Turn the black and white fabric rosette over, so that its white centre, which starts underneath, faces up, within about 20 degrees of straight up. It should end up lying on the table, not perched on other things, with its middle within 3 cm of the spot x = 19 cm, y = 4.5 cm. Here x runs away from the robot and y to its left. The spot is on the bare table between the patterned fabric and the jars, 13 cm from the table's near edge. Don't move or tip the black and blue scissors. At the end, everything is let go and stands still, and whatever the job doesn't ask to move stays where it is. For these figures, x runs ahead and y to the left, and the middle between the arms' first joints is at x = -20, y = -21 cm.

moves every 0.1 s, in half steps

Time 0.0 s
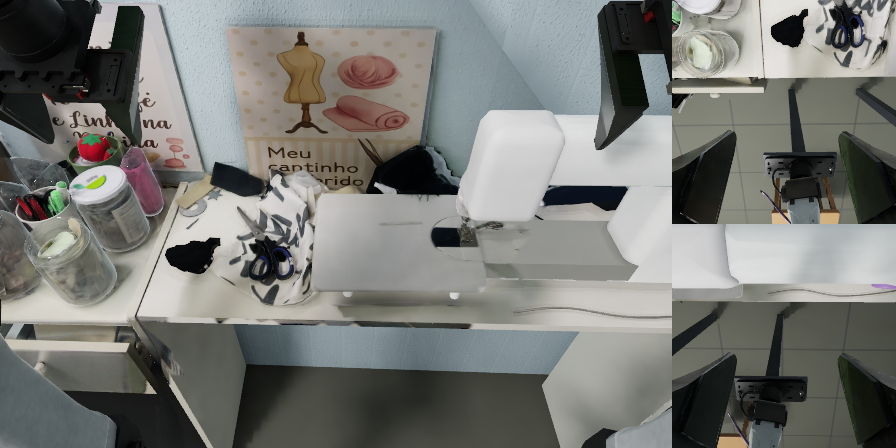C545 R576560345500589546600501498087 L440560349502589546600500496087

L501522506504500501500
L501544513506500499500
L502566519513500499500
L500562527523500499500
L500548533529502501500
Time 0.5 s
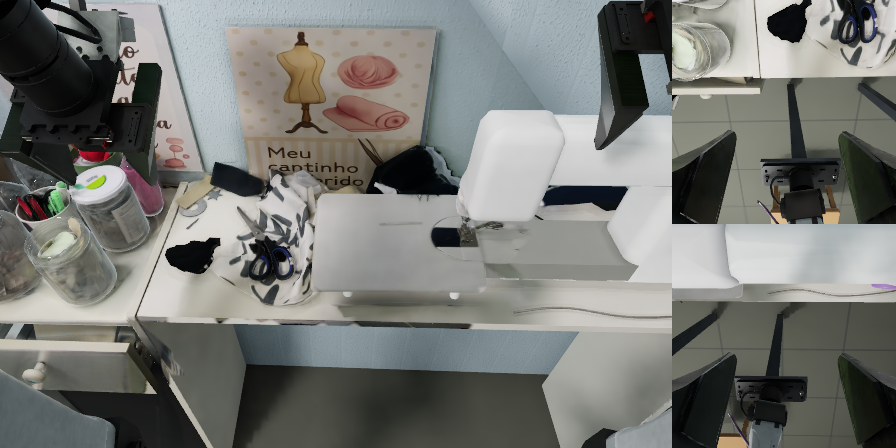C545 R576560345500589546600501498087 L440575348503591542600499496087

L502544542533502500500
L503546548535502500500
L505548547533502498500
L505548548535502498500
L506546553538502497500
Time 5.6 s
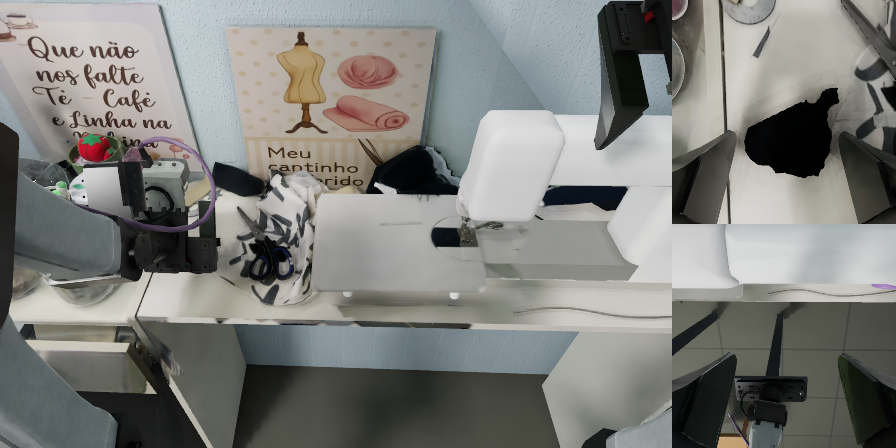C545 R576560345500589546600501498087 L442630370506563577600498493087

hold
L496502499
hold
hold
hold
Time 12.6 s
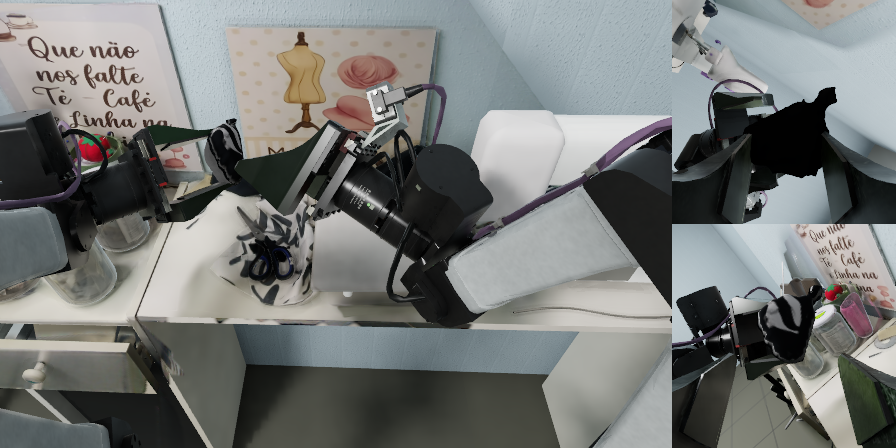C545 R480574355420473553530559575087 L469576360575513565470419551054

hold
hold
hold
R486496509
R471492518
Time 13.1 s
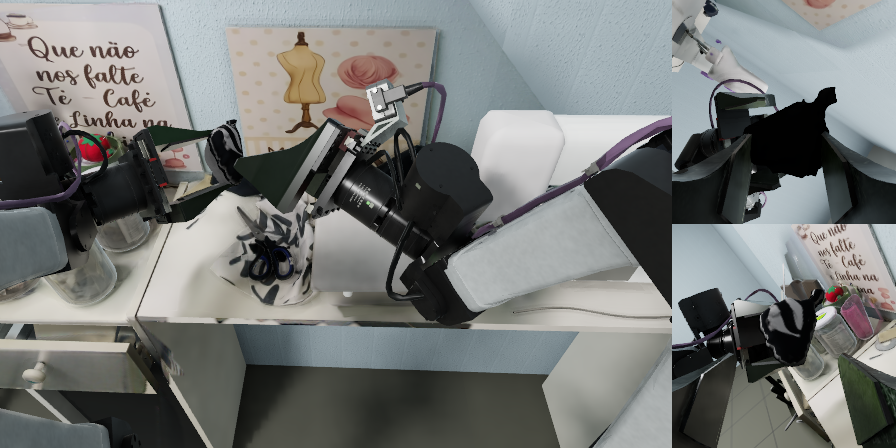C545 R479572355420471553529559576087 L469576360575513565470420551054

R460496521
R458512519
R461524515493500494500
R468524515493502494500
R476520515495504495500
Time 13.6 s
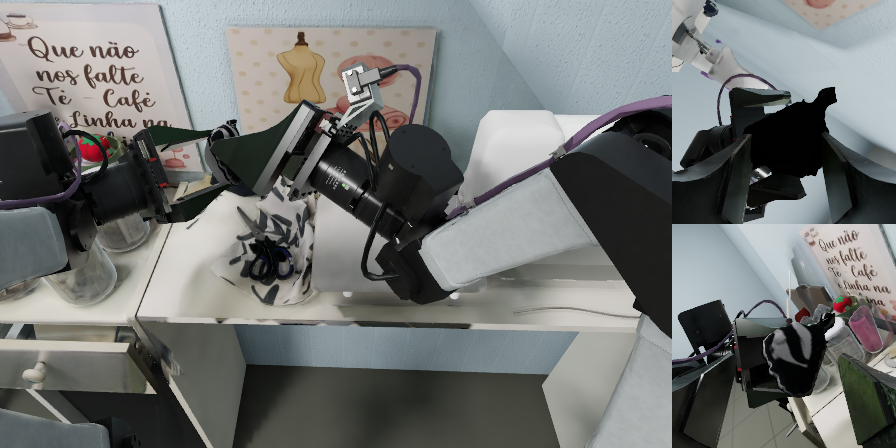C545 R473570359419470551527558577087 L469576360575513565470420551054

R478520513495504495500
R479520511495504495500
R476520513495506495500
R477522511495506495500
R481522510495506495500
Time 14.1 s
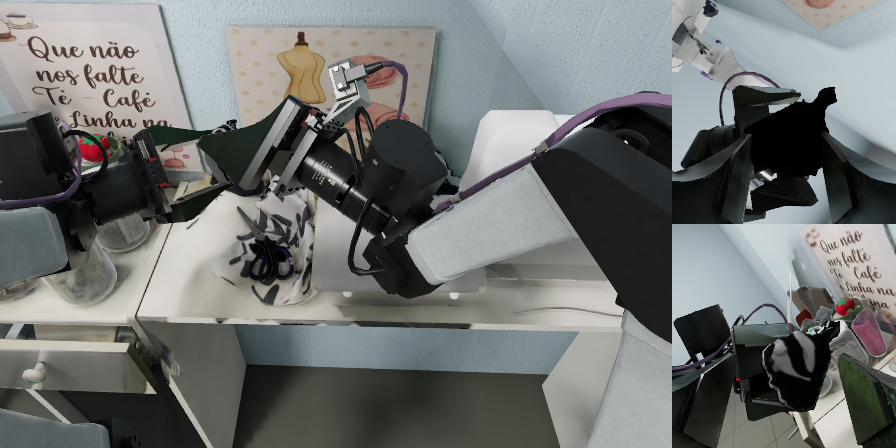C545 R469570360420469551526559577087 L469576360575513565470420551054

R487522509498504493500
R492522508498504493500
R494522507498504493500
R495522505498504493500
R495522505498504493500
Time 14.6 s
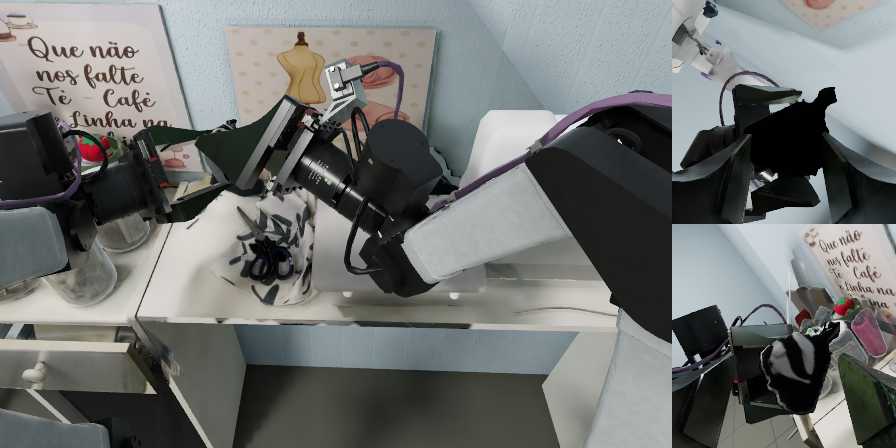C545 R469570360420470552527559576087 L469576360574514565470420551054

R495520505498504493500
R495514503
R498508501
hold
hold
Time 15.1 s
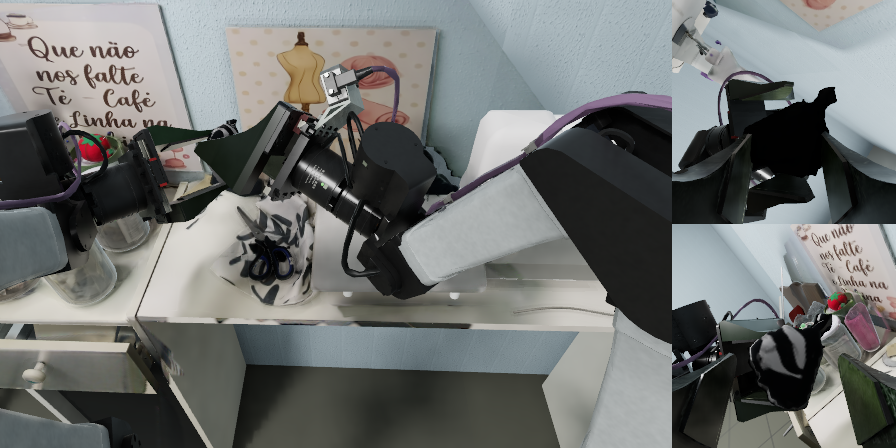C545 R468573361420473553530559575087 L469576360574514565470420551054

hold
hold
R500498498500500502460
R500498498500500502460
R500498498500500502460
